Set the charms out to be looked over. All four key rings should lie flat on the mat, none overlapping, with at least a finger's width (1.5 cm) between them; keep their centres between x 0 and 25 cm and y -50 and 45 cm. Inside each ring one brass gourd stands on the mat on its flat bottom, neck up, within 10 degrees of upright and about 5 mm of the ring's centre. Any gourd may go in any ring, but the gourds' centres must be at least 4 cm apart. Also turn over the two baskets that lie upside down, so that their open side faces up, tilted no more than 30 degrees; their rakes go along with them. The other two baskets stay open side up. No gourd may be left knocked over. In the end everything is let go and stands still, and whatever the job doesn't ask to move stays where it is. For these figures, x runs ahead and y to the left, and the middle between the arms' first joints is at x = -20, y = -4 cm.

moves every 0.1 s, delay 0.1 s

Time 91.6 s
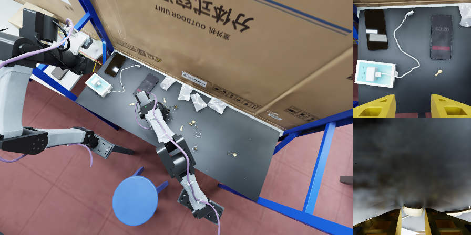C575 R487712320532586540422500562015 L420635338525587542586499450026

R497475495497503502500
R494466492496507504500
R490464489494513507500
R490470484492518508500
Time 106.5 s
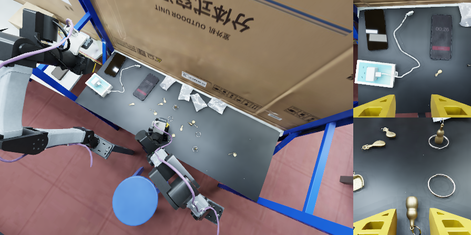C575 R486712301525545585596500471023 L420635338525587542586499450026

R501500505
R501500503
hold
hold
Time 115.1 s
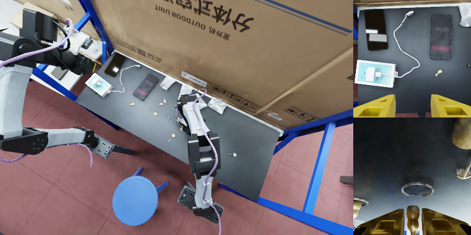C575 R533709281537586464566503575010 L420635338525587542586499450026

R498508507503500500500
R498505505
R498503503
R499500501
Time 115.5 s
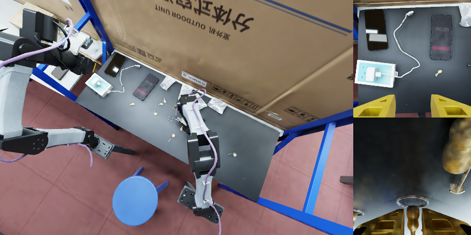C575 R533711283537586466565501576010 L420635338525587542586499450026

hold
hold
hold
R500499499500501500521
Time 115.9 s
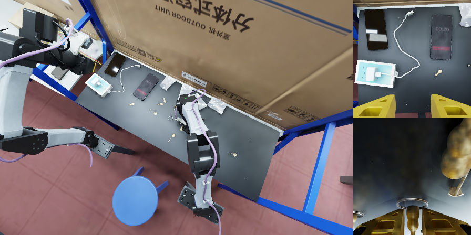C575 R533711283537587467565501576010 L420635338525587542586499450026

R500499499500501500521
R500499499500500500513
R500499499
R500499499
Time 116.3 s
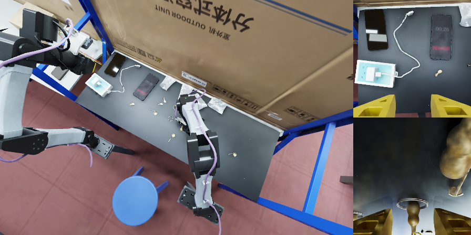C575 R533711283537587467566501576031 L420635338525587542586499450026

R500499500
R500492500
R500486500
R499471501
R499457502
R491453512502495502500
R484456519503490504500
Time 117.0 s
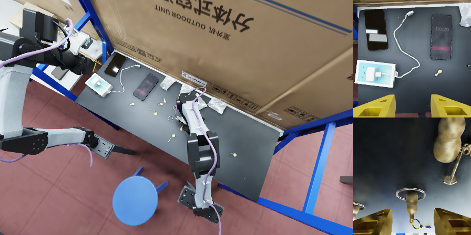C575 R532707284537587467565501576031 L420635338525587542586499450026

R478467523504486506500
R477479522502485507500
R485489512499488506500
R488502509496490504500
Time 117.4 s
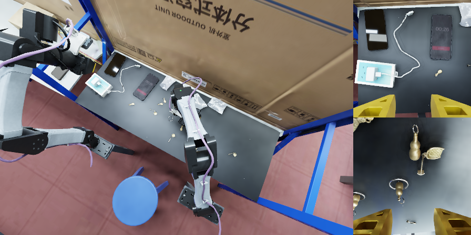C575 R526698294537591479557496582031 L420635338525587542586499450026

R489510507495491502500
R488512509495492502500
R490512506496493501500
R494508505497495500500
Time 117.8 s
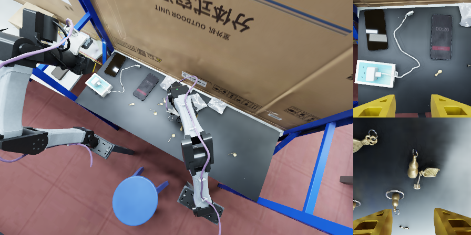C575 R523702297538590479551499586031 L420635338525587542586499450026

R497507503497496499500
R498507504498497499500
R498504503498497499500
R498504503
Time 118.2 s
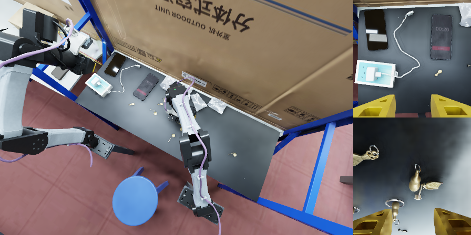C575 R523705296539589477550500586031 L420635338525587542586499450026

R499504503
R499506503
R499506504
R499505503
R499505503
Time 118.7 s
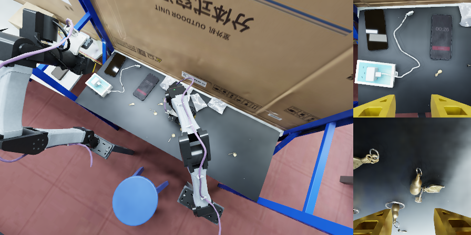C575 R522706296539589477550501587031 L420635338525587542586499450026

R499504504
R499504504
R499504504
R499503503
R499501503
R499500503
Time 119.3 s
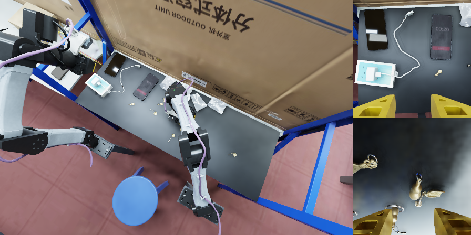C575 R522707297540589477549501587031 L420635338525587542586499450026

R499499502
hold
hold
hold
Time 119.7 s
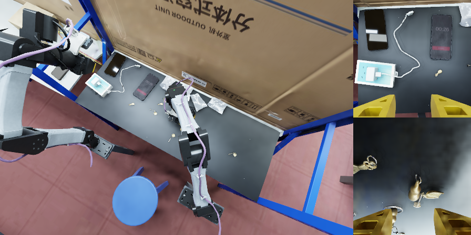C575 R522707297539589477548501588031 L420635338525587542586499450026

R499502502501502501491
R500506502500503501491
R500509502500504501495
R500511501500504501500
R500508500500504501500
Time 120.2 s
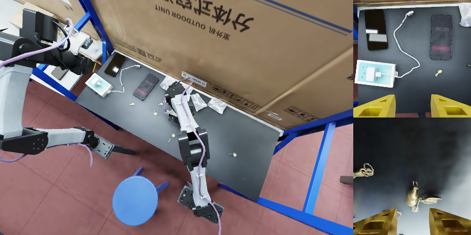C575 R522709298540589477548502588023 L420635338525587542586499450026

R500505500501504501500
R500505500501504501500
R500505500501504501500
R500506499501504501500
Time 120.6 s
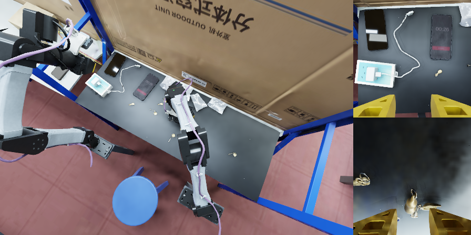C575 R522710298539589477548501588023 L420635338525587542586499450026

R501507498500504501500
R501507497500504501500
R501507496499504501500
R501506495499504501500
